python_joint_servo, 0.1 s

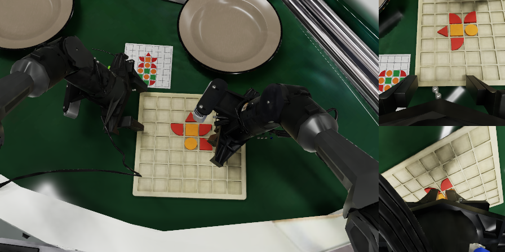R joints 27 107 -65 27 44 -58, 302 -61 57, 5 34 -94, -93 36 9, 11. L joints -14 112 -66 -42 46 -80, 344 101 43, 8 -50 -86, -100 -8 -4, 73. Camera -7 -1 865, 37 0 -93, 12 -99 5
right.servo_j([0.470, 1.870, -1.128, 0.472, 0.774, -1.010])
right.gripper.move(0.011)
left.servo_j([-0.245, 1.952, -1.147, -0.734, 0.811, -1.394])
left.gripper.move(0.073)

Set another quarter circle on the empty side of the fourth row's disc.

right.servo_j([0.449, 1.882, -1.151, 0.499, 0.792, -0.876])
right.gripper.move(0.014)
left.servo_j([-0.175, 1.931, -1.182, -0.629, 0.854, -1.320])
left.gripper.move(0.069)
